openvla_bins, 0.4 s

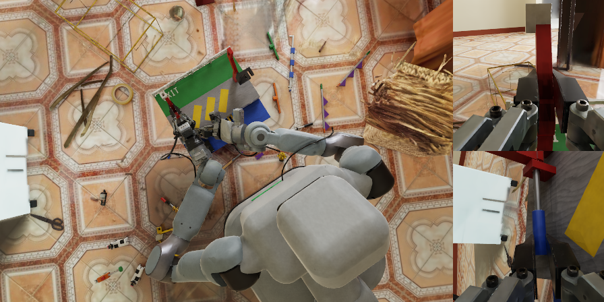R -151 -81 1200, -89 -8 45, 45 -24 86, 11. L -206 -172 1104, -51 -86 3, 86 -51 4, 12. Camera 1533, 0 -5 -100

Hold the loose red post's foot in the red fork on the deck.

126 126 128 128 128 128 1 128 128 128 128 128 128 25
